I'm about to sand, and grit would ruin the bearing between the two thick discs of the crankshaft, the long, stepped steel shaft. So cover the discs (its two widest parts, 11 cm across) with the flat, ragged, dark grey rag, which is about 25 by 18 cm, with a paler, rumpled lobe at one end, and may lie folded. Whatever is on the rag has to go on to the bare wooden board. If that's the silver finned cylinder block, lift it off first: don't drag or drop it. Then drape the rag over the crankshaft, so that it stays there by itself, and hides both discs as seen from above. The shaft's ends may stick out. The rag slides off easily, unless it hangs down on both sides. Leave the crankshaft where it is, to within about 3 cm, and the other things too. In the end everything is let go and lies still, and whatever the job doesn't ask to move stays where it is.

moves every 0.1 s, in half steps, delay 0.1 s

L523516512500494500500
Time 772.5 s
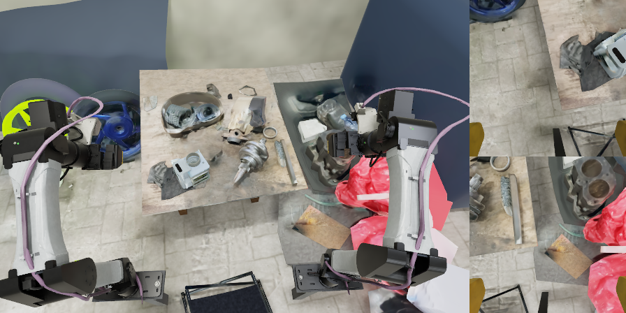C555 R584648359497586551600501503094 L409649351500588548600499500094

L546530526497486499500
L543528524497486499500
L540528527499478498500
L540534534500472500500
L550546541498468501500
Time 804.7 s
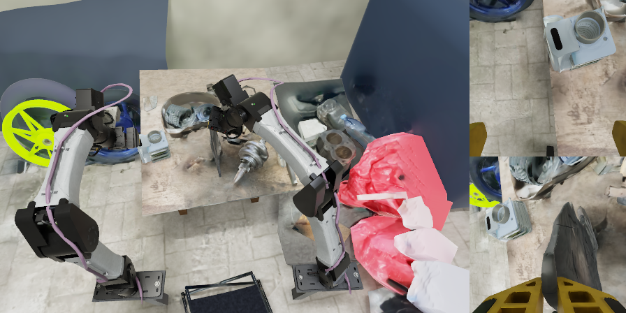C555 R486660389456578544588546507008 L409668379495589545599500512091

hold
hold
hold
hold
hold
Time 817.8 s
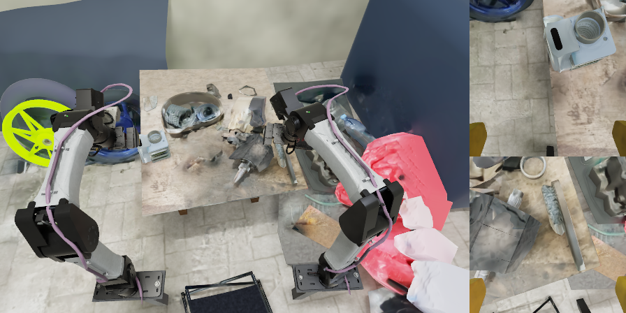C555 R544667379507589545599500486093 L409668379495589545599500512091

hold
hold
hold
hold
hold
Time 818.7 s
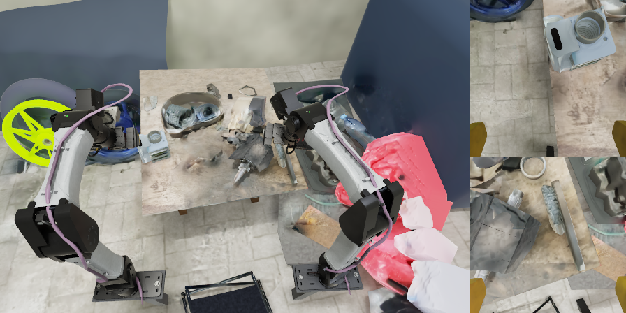C555 R544667379507589545599500486093 L409668379495589545599500512091

done
